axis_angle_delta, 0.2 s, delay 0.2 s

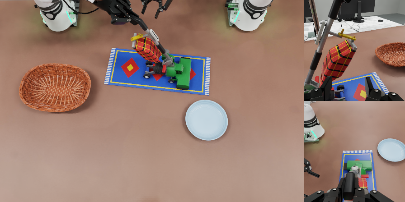R 301 -55 394, 4 68 -73, 100 -9 -3, 19. L 169 -5 271, 84 -37 -39, -41 -91 -2, 59. Camera 844 27 1039, -33 -2 -94, -2 100 -2

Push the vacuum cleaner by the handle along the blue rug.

right position: 0.3 0.2 -0.2; rotation: -0.45 -0.84 -0.30 1.7; gripper: 0.0
left gripper: 6.0
